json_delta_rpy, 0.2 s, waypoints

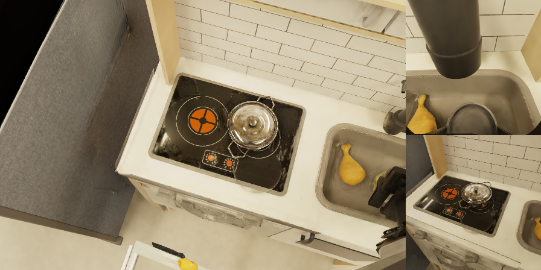R 391 -320 49, 85 -1 -52, -2 -100 -1, 60. Camera 149 -3 819, 29 10 -95, 30 -96 -1

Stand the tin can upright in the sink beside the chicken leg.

{"arm": {"position": {"x": 3.6, "y": 1.2, "z": -0.3}, "rotation": {"roll": 0.3, "pitch": -0.7, "yaw": 1.2}, "grip": 0.59}}
